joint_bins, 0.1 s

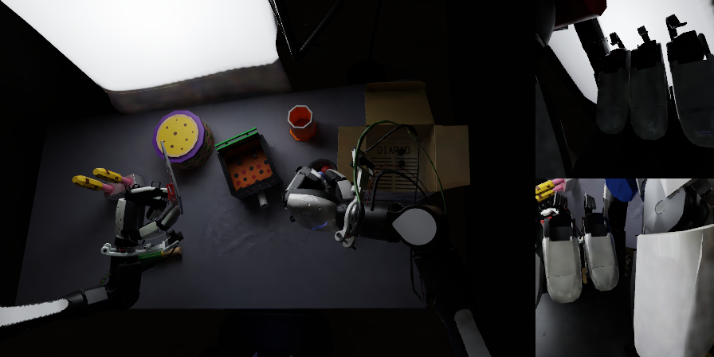R joints -1 -38 67 -118 66 -25, 458 -220 218, 33 0 -94, 14 -99 5, 17, tips 40 92 66, 43 49 71, 22 73 5, 37 71 -9, 48 71 -25. L joints 57 -60 44 -43 -85 17, 421 95 215, 25 -78 57, 94 35 7, 17, tips 44 -92 69, 44 -48 71, 22 -72 11, 34 -72 -3, 47 -70 -18. Camera 312 -245 867, 22 19 -96, 0 -98 -20

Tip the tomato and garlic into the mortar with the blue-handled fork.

130 122 136 127 129 129 0 128 128 128 128 128 128 128 128 128 128 128 128 128 128 128 128 128 128 128 128 128 0 128 128 128 128 128 128 128 128 128 128 128 128 128 128 128
